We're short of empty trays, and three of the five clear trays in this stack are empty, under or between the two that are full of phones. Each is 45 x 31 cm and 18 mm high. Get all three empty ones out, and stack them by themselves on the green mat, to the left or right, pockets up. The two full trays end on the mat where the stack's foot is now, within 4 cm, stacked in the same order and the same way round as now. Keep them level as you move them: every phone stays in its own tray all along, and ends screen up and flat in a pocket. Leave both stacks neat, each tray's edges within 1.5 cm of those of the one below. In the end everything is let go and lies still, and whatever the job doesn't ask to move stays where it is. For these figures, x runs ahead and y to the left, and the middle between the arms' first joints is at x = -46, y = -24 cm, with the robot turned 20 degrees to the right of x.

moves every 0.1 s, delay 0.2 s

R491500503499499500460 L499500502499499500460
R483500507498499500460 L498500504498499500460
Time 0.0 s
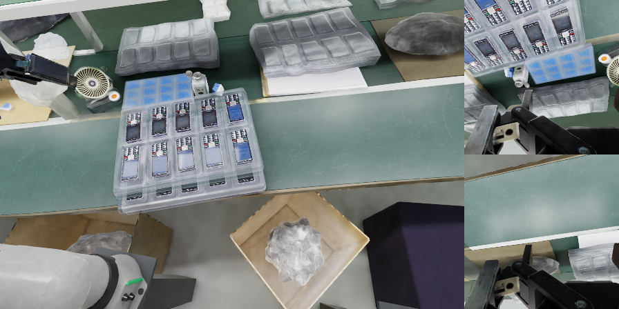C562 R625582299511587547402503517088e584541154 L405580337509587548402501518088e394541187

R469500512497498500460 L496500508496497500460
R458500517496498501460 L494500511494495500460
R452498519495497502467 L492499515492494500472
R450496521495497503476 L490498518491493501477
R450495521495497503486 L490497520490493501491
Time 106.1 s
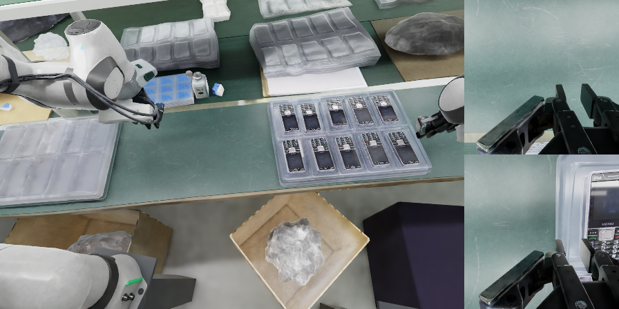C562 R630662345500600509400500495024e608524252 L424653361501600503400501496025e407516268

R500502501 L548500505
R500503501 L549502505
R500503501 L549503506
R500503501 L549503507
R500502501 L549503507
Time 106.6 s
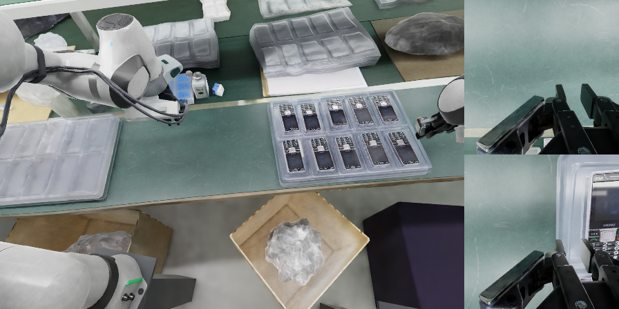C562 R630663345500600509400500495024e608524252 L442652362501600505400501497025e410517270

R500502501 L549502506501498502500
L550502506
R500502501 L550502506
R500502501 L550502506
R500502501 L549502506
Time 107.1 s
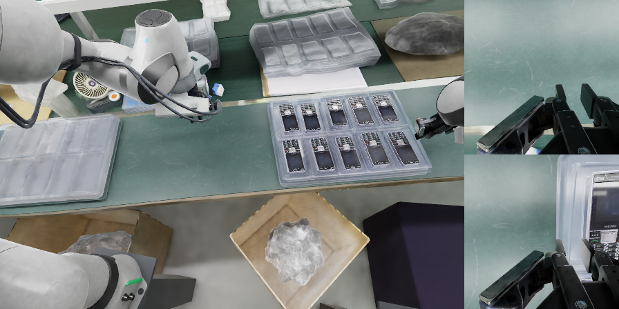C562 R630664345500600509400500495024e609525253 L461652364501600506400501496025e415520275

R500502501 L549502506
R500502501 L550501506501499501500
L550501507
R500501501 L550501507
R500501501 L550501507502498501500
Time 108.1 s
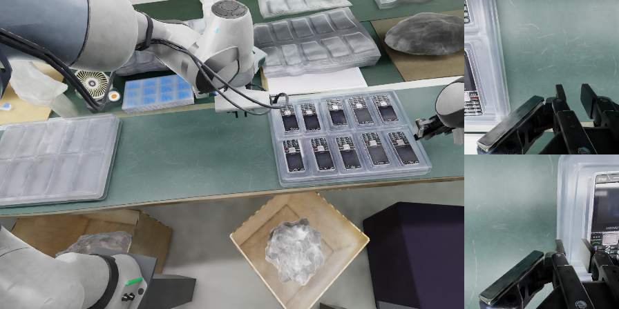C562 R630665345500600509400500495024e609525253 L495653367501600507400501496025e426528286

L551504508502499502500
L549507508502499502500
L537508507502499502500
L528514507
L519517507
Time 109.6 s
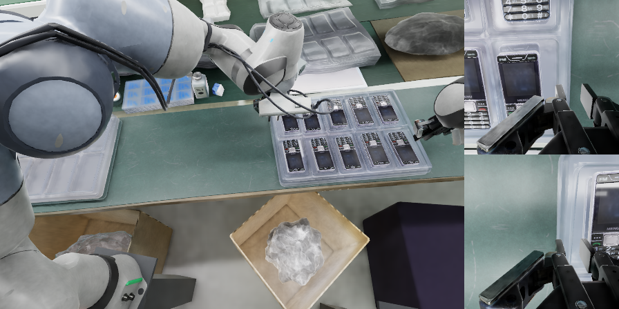C562 R630666345500600509400500495024e609525254 L520664369500600506400500496025e440542297

L505503503503499501500
L505500504504499500500
L504498504504499500500
L504498504504499500500
L504498504504499500500
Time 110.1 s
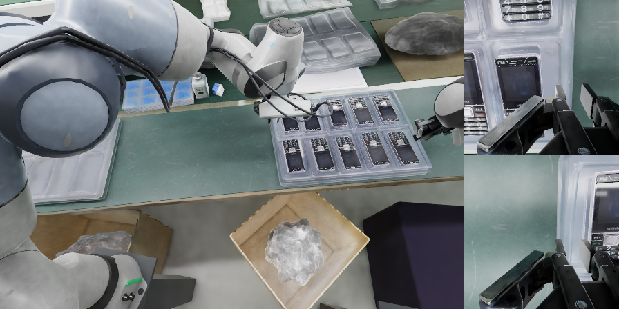C562 R630666345500600509400500495024e609525254 L520666369500600505400500496025e441544298

L503498502503499500500
L502499501
hold
hold
L499499501
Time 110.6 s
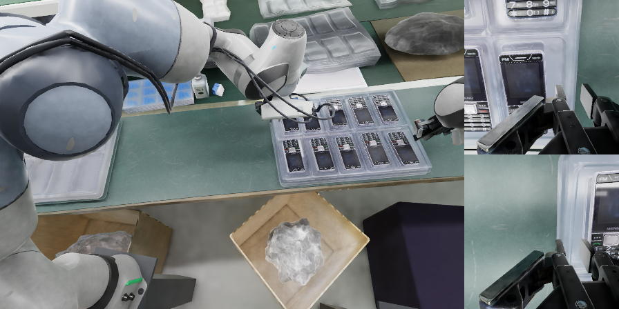C562 R630666345500600509400500495024e609525254 L522666370500600509400500495025e442544297

hold
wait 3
R500504502 L500503500
R501508503 L501506501
R501508503 L501507502
R501510503 L501510502
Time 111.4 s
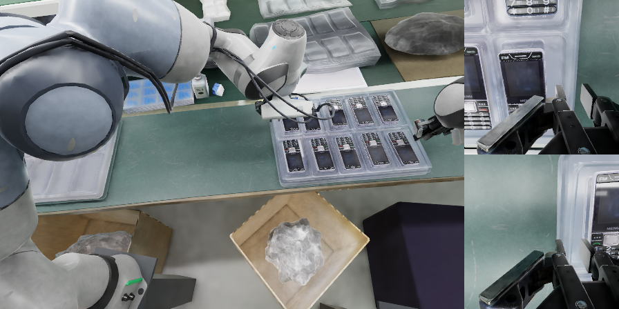C562 R630666345500600509400500495024e609526254 L521666370500600509400500495025e442544297

R502510503 L501512502
R502509503 L501513501
R502509503 L501514501
R501509502 L501514500
R501508502 L501513500
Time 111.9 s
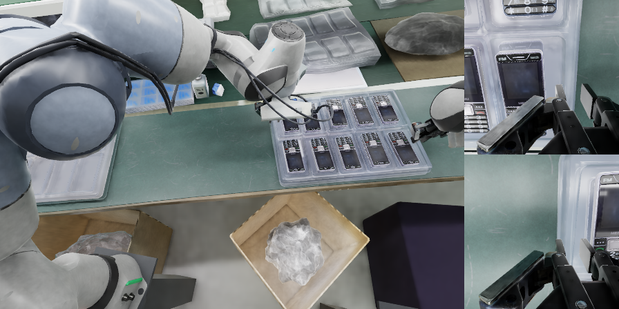C562 R630669345500600509400500495024e610527256 L521668370500600509400500495025e442544298

R501506502 L501510500
R501504502 L501508500
R501502502 L501506500
R501500502 L501504501
R502500502 L501504501
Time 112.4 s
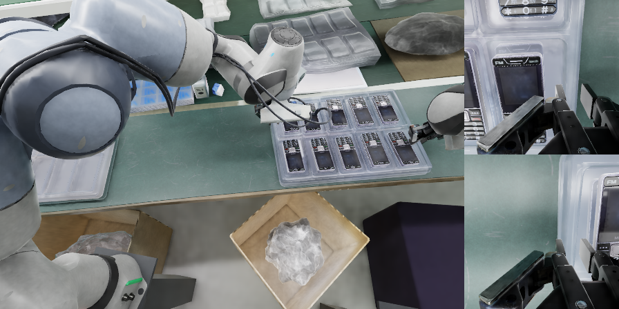C562 R630672345500600509400500495024e610528257 L521670370500600509400500495025e443546298

R502500502 L501504501
R502500502 L501504500
L502504500
L502502500
hold
hold
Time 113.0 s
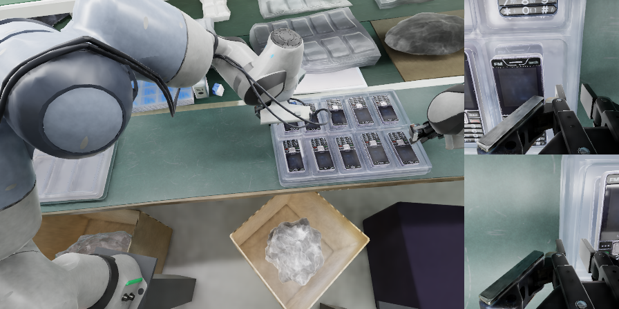C562 R630672346500600509400500495024e610528258 L521672370500600509400500495025e443546299

hold
hold
hold
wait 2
R499499499500500500476 L499500500500500501476
R499499499500500500476 L499500500500500501476
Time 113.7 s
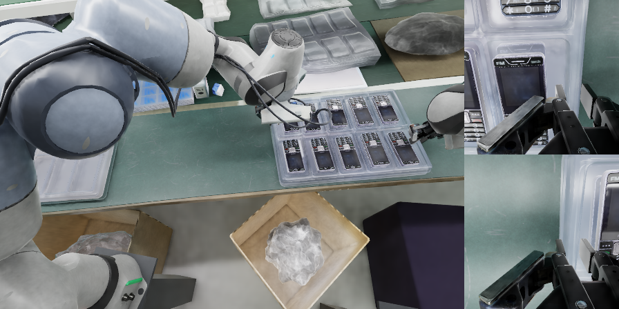C562 R630672346500600509400500495024e610528258 L522671370500600509400500495025e443546299

R499500499500500500476 L499500500500500501477
R500499499500500500490 L499500499499500501491
R501499499500500500490 L499500499499500500491
R501499499500500500490 L499500499499500500491
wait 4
R500495499 L499495499
R500490499 L498490499
R499481499 L498481499
R499472499 L498473499
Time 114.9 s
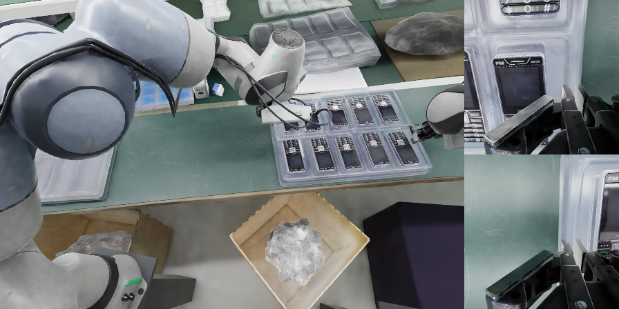C562 R630672346500600509400500495010e610528258 L522671370499600509400500495010e443546299

R498468499 L497468499
R498466500 L497466499
R497473499 L496471498
R496480499 L495478497
R496487498 L495484497
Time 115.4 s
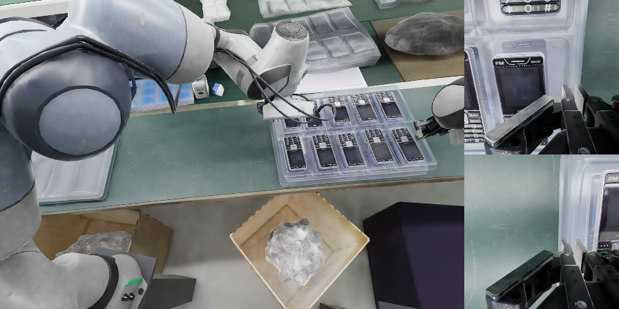C562 R631666346501600509400501495010e609526255 L522666371498600509400499495010e443545298

R496491498 L495487497
R496492498 L495488497
R496492498 L495488497
R496492498 L495488497
R497493498 L496490497
R497496498 L497492497
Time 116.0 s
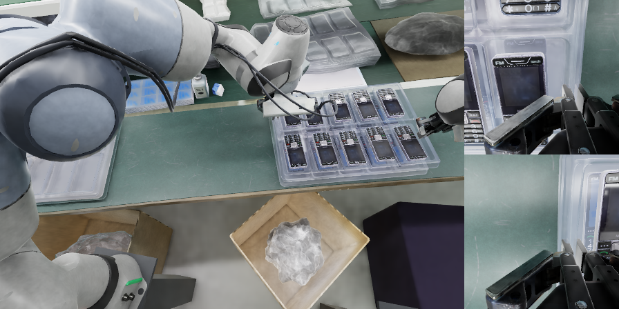C562 R630664346501600509400501495010e608525253 L522664371499600509400499495010e442544297

R499500497 L498496497
R501502497 L500499497
R502503498 L501502498
R503502500 L502502500
R503501502 L502502501
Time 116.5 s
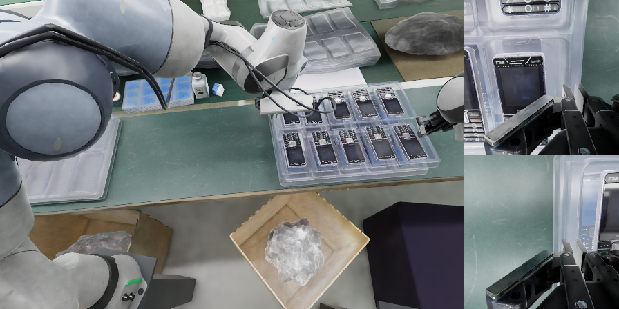C562 R629662346500600509400500495010e608524252 L520661370499600508400500495010e440542296

R503501503 L502501502
R503500503 L502502502
R502500503 L501502502
R502500503 L501502503
R502501503 L501502502
R501501503 L500502502
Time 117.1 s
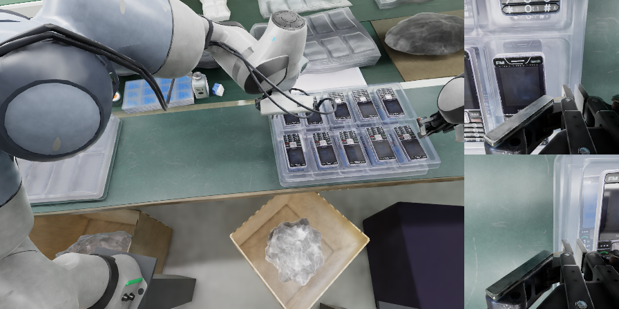C562 R629662345500600509400500495010e608524252 L521661370500600508400500495010e440541296

R501501502 L500502502
R501501502 L500502502
R500501502 L499502502
R491501499 L490502499
R482501496 L481502496
R468501491 L467502491
R456501487 L455500486
R461499487 L461496487
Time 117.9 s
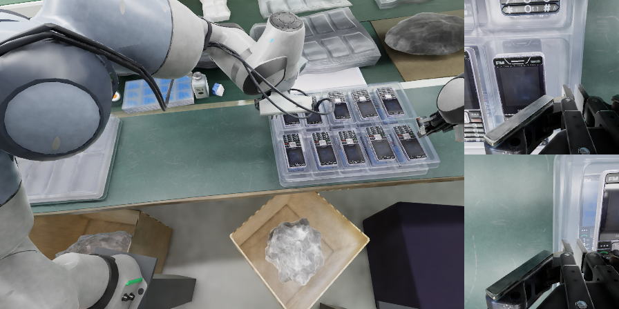C562 R628662345500600509400500494010e607524252 L520662370501600508400501495010e439541296

R458496484 L458492484
R457493482 L457491482
R467492484 L467491484
R463492484 L463491483
R459492484 L459492483
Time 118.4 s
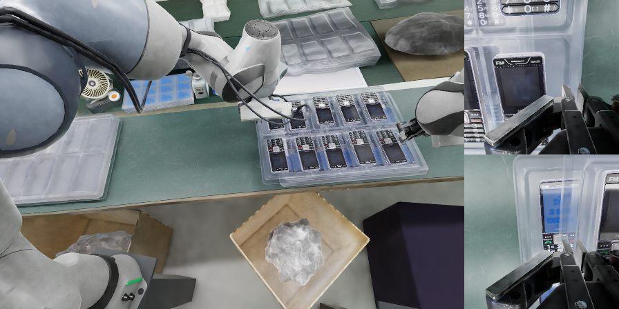C562 R615664343499600509400499494010e604523251 L506664367500600508400500495010e434536293

R468493486 L468493486
R463493487 L463493486
R460493488 L460493486501499500491
R469493490 L469493488
R464494490500500498490 L464492488
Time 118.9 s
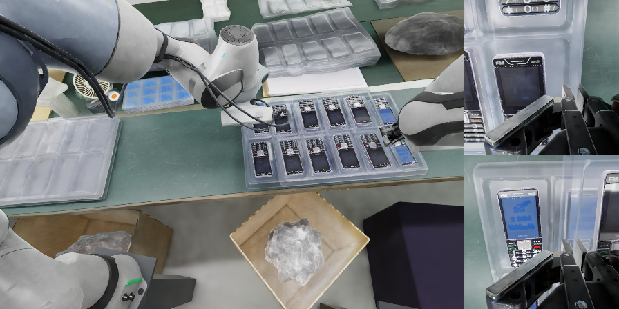C562 R603664340498600509400498494010e600522249 L494664364500600508400500495010e428530289

R460494491 L460492487
R469494492 L469492489
R464494492 L464492490
R461494493 L461492490501499500491
R470494493 L470492491
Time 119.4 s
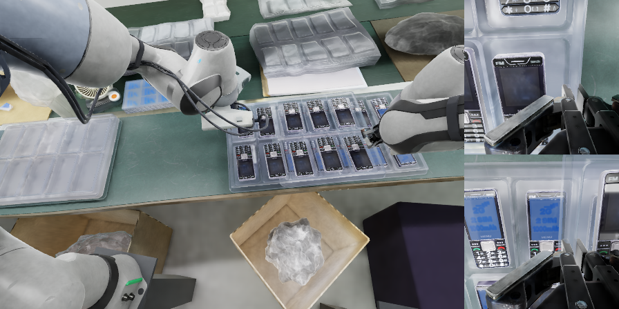C562 R590664339497600508400498493010e597521248 L481664362500600508400500494010e423526285

R465494493500500497490 L466492490
R462494494 L462491490
R456494495 L456492490501499500491
R451494496500499498490 L450491490
R449494498 L448491490501498500491
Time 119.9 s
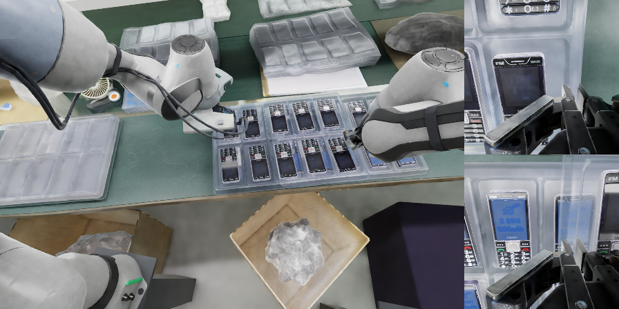C562 R576664338498600509400498492010e594521248 L467664360500600508400500493010e418523281

R449495499 L448491490
R450497500500499497490 L449491490501498500491
R450499500499499497490 L449492490
R451500500499499497490 L449493490501498500491
R451501501499498497490 L449493490501497500491
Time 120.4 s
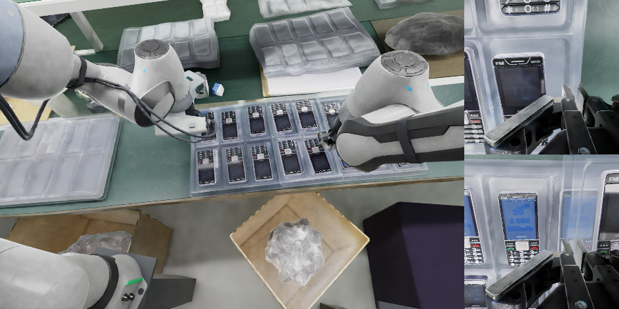C562 R559662338497599510400498491010e590522249 L450663359499600508400500492010e413520277

R451501501499499497490 L450493490
R451501501498499497490 L450493491
R451500501498499497490 L450492491
R451500501499499497490 L450492492501498500491
R451500501499499497490 L450492493
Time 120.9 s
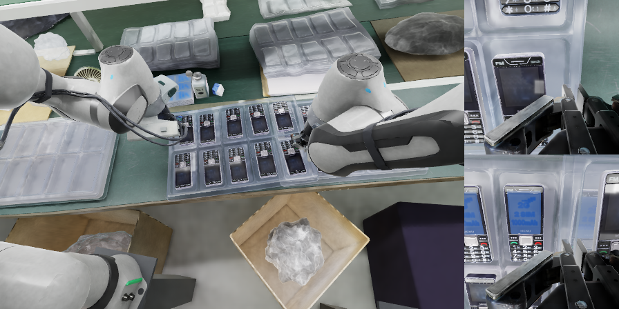C562 R539662338497599509401498488010e584524252 L429664356499600507401500489010e408518272

R451501501499499497490 L451492493
R451501501499499497490 L451493493501498500491
R451501501499499496490 L451493493
R451502501500500496490 L451494494
R451503501500500496490 L451494494502498500491
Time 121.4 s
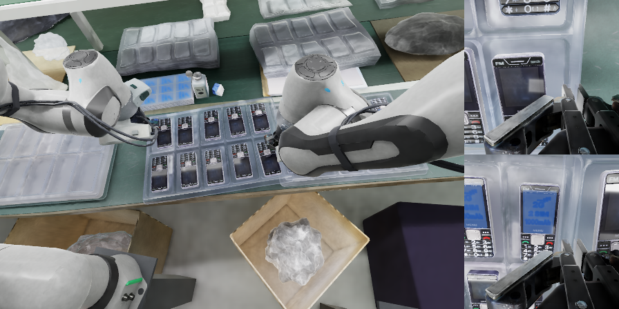C562 R522662338496600509401497486010e579527256 L412663354499600507401500487010e405517269

R458512501500500496490 L458503495
R466518501500500496490 L466510495
R476521502500500496490 L476513497
R487524501500501496490 L487517500
R494524501500501496490 L495519503
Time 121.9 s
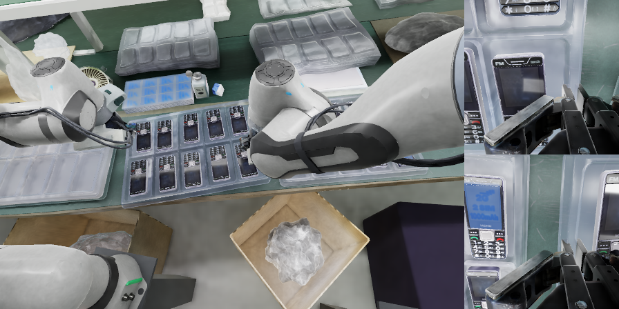C562 R506664338496600509401497484010e573532260 L395665351498600507401500485010e402516268

R498523501500502496490 L499520505
R499520501501502496490 L500518506
R499518501501502496490 L500515506
R499515501501502497490 L501513507
R499514500501502497490 L501512507
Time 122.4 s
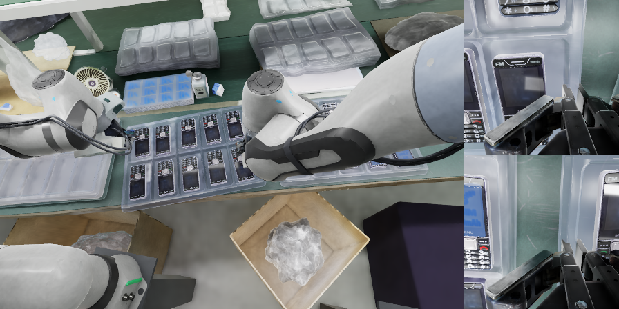C562 R503672338496600507401497484010e570536265 L393671350499600508401500485010e401518273

R500514500502502497490 L501511507
R500513501502502497490 L502511508
R500510501502502497490 L502508508
R500507500501502497490 L502506507
R500505500502502497490 L502504508
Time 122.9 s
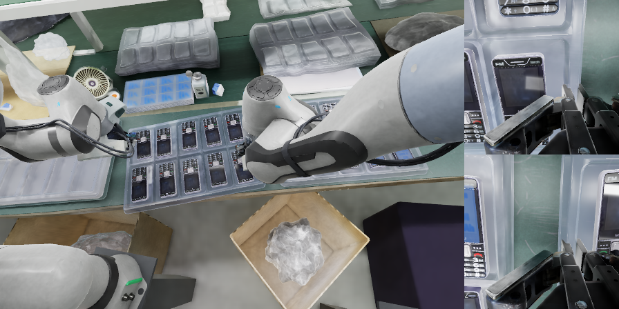C562 R503675338496600507401497484010e569538266 L393674350498600508401500485010e401519277

R500504500502502497490 L502503507
R500503500501502497490 L502503507
R500503499 L502503507
R500502499 L502502506
L502502504
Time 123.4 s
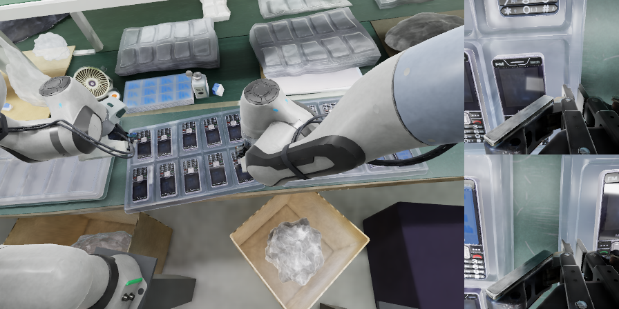C562 R503676338498600509401499485010e568539266 L393675350498600508401500485010e401520278

L501501503
hold
hold
R499500498
R499500498
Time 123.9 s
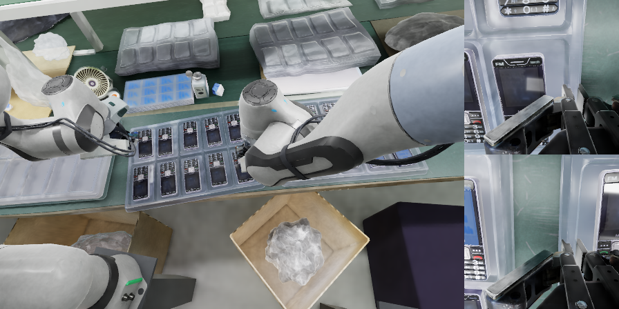C562 R503676338499600509401500486010e568539266 L393676352499600508401500486010e401520280

R499500498
R499500498
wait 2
R499500499500499500514 L500499500500499500515
R499500499500499500514 L500499500500499500515
R499500499500499500514 L500499500500499500515
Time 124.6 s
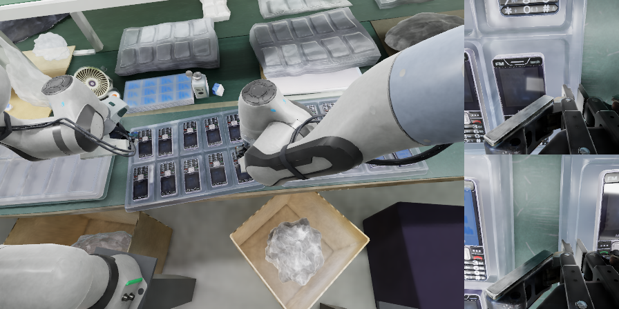C562 R503676338499600509401501486010e568539266 L393676352499600508401500486010e401520280

R499500500500500500507 L501500498
L502501496
L502501495
L502501495
L502501495
L502501495
L502501495
L502500497
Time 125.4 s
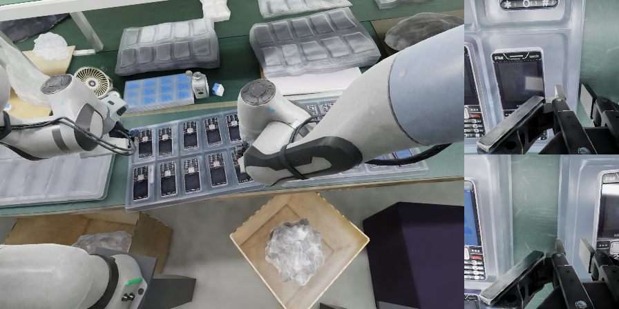C562 R503676338499600509401501486024e568539266 L393675352499600509401500485025e401520279

R501492500 L502491498
R501484500 L502481500
R504471500 L505468501
R508459499 L508457502
R521462498 L520460504501502500500
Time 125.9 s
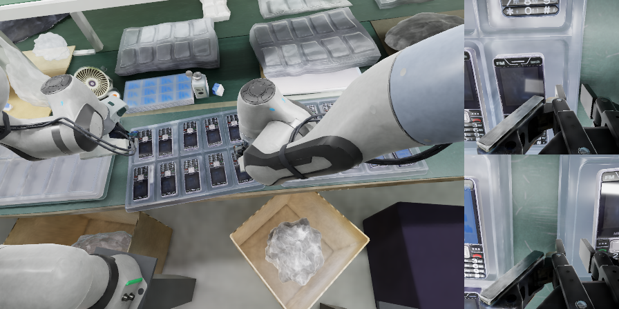C562 R503675338500600509401501486024e568538266 L393675351499600507401500484025e401520278

R534470497 L531468505
R546483494 L540481505502503501500
R552493492498501502500 L545491505501503501500
R553497491498501503500 L546498505
R549497491499501503500 L545499506
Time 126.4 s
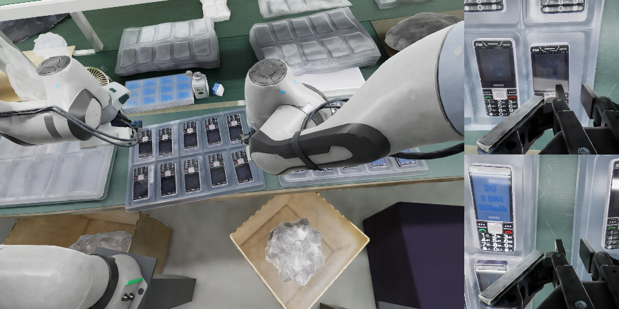C562 R511665341502599510401503486024e573533261 L403664353500600508401501485025e403516268

R548496492499500504500 L543499509
R547495493500500504500 L543499512
R547494494500500504500 L544500514500502502500
R548494494501501503500 L544502515500503502500
R548494494501501503500 L545504515500503501500
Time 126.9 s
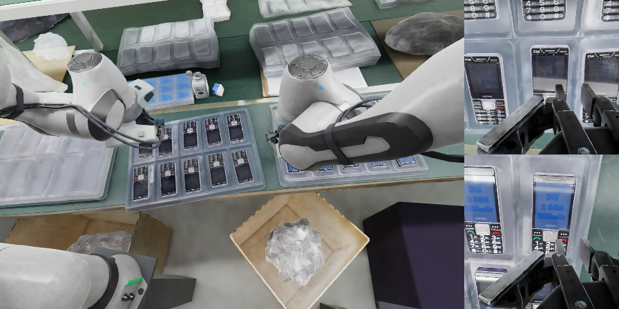C562 R531666341502600508401503487024e580529259 L422662353500600509401501486025e407516268

R548495494501501503500 L546506515
R548495494501501503500 L546507516
R548495495501501503500 L546508516
R548494495501501503500 L547507517499502501500
R547494496502501503500 L547507517499502502500
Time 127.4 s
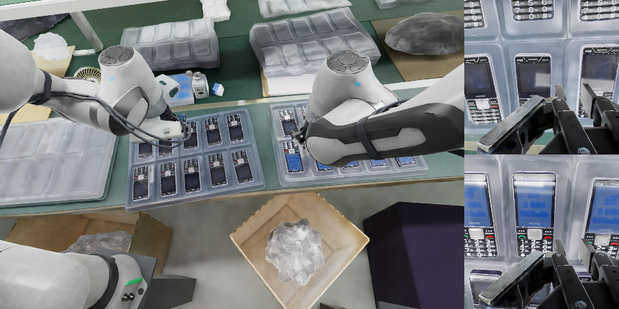C562 R549666342502600507401503489024e586526256 L439662355500600510401501488025e410517270

R547494496502501503500 L547507517499502502500
R547495496502501503500 L548507517
R547495495502501503500 L548508517499502501500
R547495496502501503500 L548508517
R547495496502501502500 L548508518500503501500
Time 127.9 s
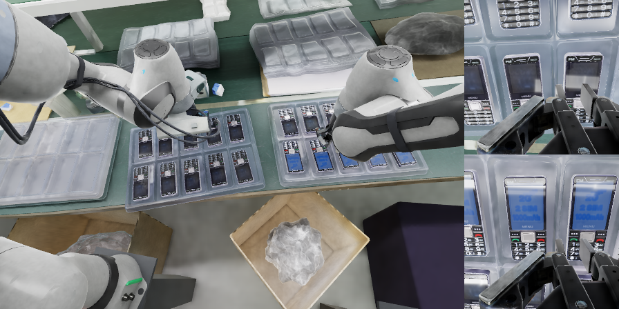C562 R564665343502600507401502490024e590525254 L455661357500600509401501489025e414519275

R547494496502501502500 L548508518
R546494496502501502500 L548508518
R546494496503501503500 L548508518
R546495497503501503500 L548508518
R547495497503501502500 L549508518500502501500
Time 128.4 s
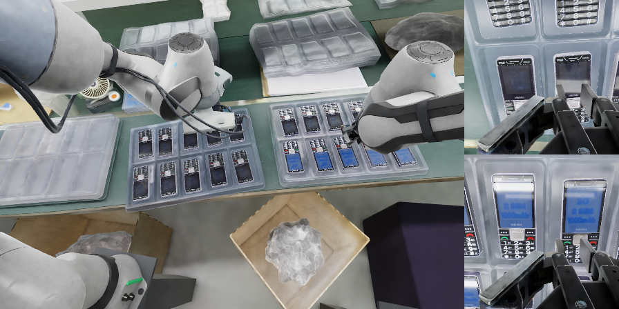C562 R584665344502600506400502491024e595524253 L474661360500600509400501490025e421523281

R547495497502501502500 L549509518
R546495497502501502500 L549509518
R545495497503501502500 L549509519500502502500
R546495499503501502500 L549509519
R546495500503501502500 L550509519
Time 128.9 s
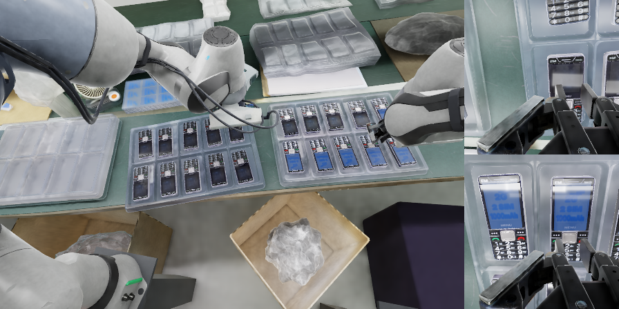C562 R601665344501600506400502492024e600524253 L491661362501600508400501492025e427528286

R546495501503501502500 L550509520500502501500
R546495503503501502500 L550509520
R543496504502501502500 L547510520
R532497504 L535510519
R527502504 L530513518501502502500
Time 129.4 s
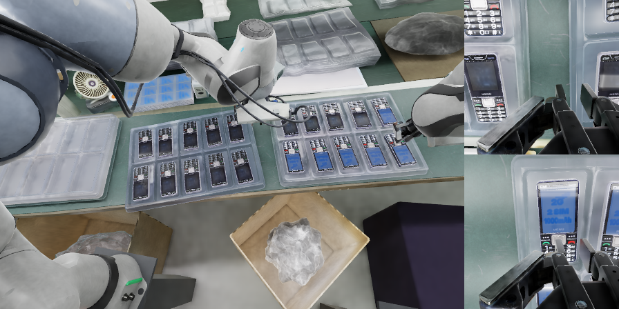C562 R619664344501600508400502494024e604524252 L509661364501600508400501493025e434534290

R522506503 L525515517
R520509503 L523516516
R519510503 L521515515
R514508503 L515513514
R510508504 L510514514
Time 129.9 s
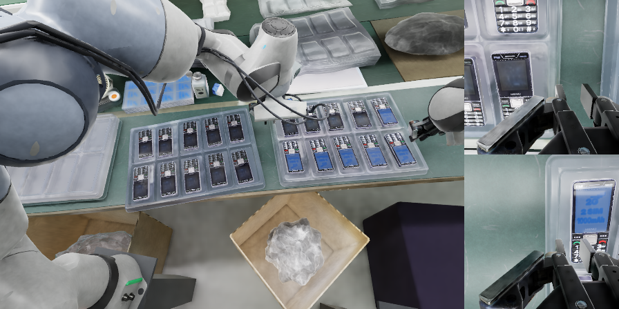C562 R627665344502600508400502494024e607524253 L517663366501600507400501494025e439539293

R507509504 L506515514
R505510504 L504516513
R506511503 L504517513
R506512504502501502500 L504518513
R507511504503501501500 L505517513
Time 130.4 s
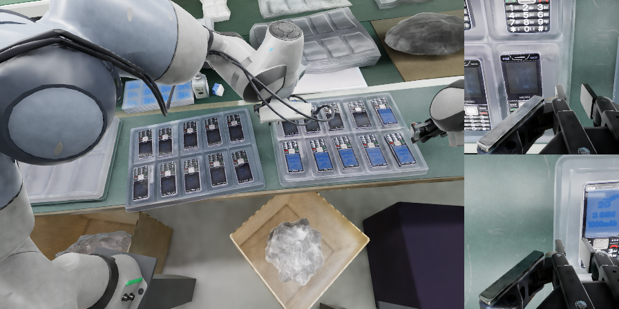C562 R629668344501600507400501494024e608526255 L520666366501600507400501494025e441542295

R506508505503501501500 L504514513
R505505505503501501500 L504511513
R505502505503501501500 L503509513503501501500
R505501505503501501500 L503508513503501501500
R504501504 L503507513503501501500
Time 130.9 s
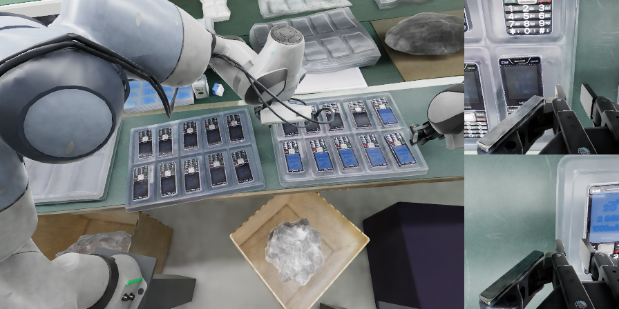C562 R629670344501600506400501494024e609527256 L521668366500600506400500494025e442543296

R504502503 L503507512
R502502501 L502506509
R501502500 L502504505
L501502502
hold
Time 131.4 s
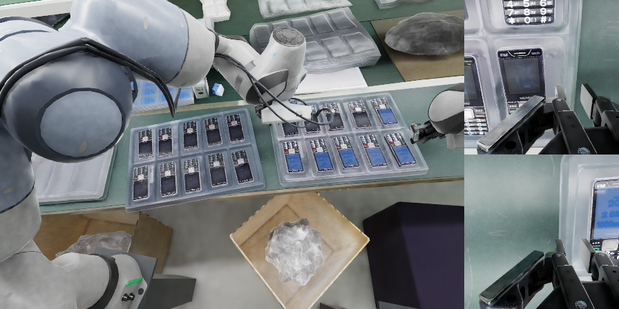C562 R631671345500600509400501495024e610527257 L521670369499600508400499495025e443545297

L499497499
L499497499
L498497499
L498498499
L498498499
L498498499
L498498498
L498498498
L498498498
L498498498
L498498498
L498498498
L498499498
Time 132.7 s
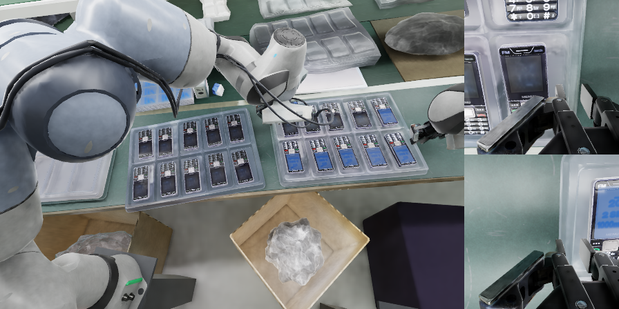C562 R630671345500600509400500495024e610528257 L522671370499600509400500495025e444546298

L498500498
L498500498
hold
hold
hold
